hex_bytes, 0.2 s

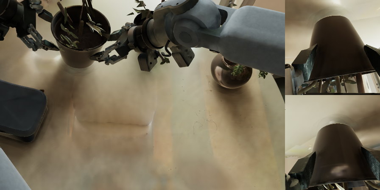R -15 756 646, -64 70 31, -45 -1 -89, 72. L -123 744 664, 61 76 24, -14 -20 97, 72. Camera 845, 10 82 56, 99 -12 0

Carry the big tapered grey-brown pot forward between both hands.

7F67F97F17F37F77FD33F7E58157F0800800800330
